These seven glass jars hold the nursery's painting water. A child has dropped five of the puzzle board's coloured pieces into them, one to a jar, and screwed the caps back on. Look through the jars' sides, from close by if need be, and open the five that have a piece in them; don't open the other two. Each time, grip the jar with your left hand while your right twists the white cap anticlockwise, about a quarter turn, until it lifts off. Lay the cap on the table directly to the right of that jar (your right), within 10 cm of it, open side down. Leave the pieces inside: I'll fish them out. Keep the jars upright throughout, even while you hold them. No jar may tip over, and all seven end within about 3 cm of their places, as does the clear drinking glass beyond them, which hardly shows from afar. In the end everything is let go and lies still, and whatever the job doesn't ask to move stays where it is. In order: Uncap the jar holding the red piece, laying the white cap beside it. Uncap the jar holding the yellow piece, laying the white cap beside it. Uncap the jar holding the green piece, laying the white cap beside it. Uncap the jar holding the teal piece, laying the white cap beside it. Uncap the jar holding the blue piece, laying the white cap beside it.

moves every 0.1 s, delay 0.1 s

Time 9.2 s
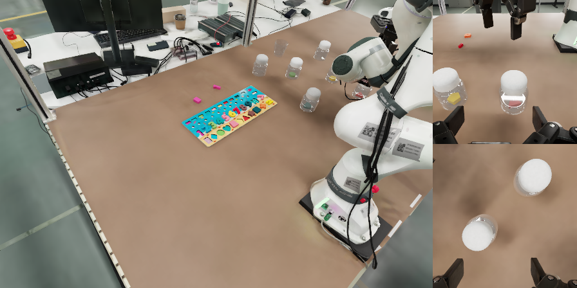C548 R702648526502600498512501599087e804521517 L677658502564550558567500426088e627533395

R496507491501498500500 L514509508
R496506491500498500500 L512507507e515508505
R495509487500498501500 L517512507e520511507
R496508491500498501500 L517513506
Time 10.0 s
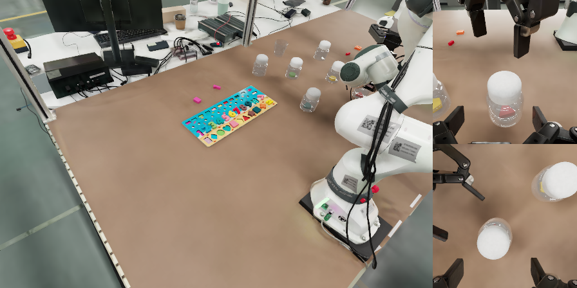C548 R700653518501600499507500600087e799522518 L688667507564550558567500426088e637540402

R499504496500499500500 L506505504e514506500
R498503496500498500500 L505504504e515506499
R498503496 L506505503
R498502498 L503503503
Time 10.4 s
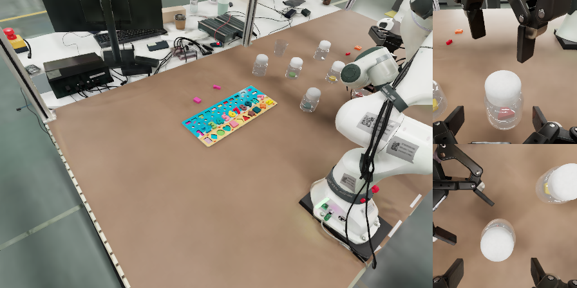C548 R699654517500600499505500600087e798522519 L690669508564550558567500426088e641542403

L500500503
hold
hold
hold
hold
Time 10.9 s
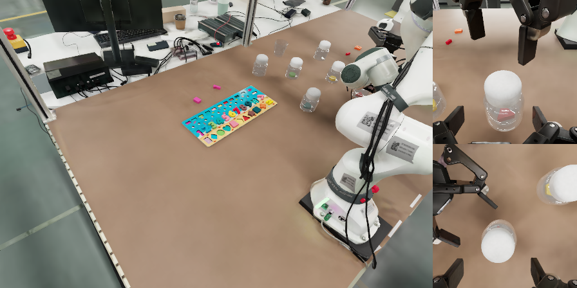C548 R699655516500600500505500600087e797522519 L690669509564550558567500426088e642543403

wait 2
R500512499 L506510504
R500524498 L512520508
R500531498 L517527513
R499525500 L516523515
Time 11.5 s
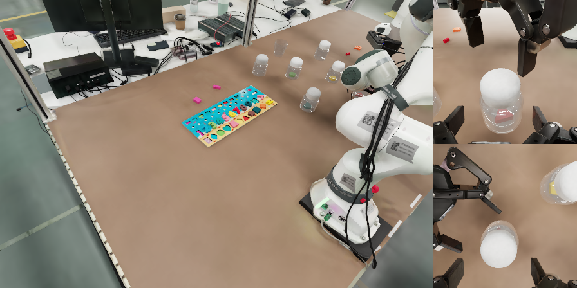C548 R699661516501600499505500600087e794523520 L693674510564550558567500426088e644546405

R499517501 L513514513e521519505
R500514501 L509511510e520515501
R500513501 L509511506
R500507501 L504508505
